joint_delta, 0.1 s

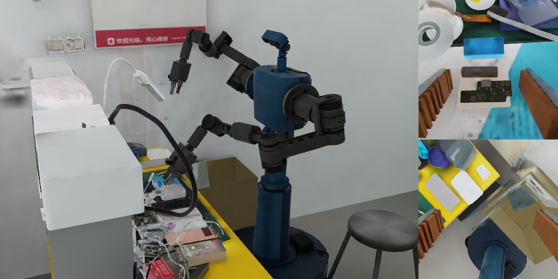R joints 37 32 -103 -76 -105 -92, 373 -406 304, 29 -2 -96, -63 -76 -17, 68. L joints 12 98 -61 -41 75 -75, 548 85 64, 62 1 -78, -1 -100 -2, 49. Camera 942 1678 833, -32 -88 -34, -94 34 0

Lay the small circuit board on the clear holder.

L500500499500500500506
